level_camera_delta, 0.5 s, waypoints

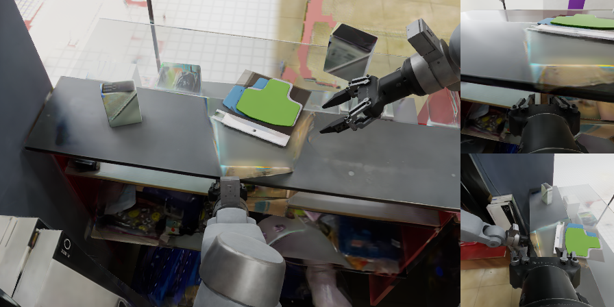R 186 645 550, -72 69 8, 21 10 97, 69. L -11 940 594, -5 60 80, 100 3 4, 30. Camera 830, 0 81 58, 100 0 0

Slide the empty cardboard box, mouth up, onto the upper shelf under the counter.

R500500500500500500501 L507444425500500500524
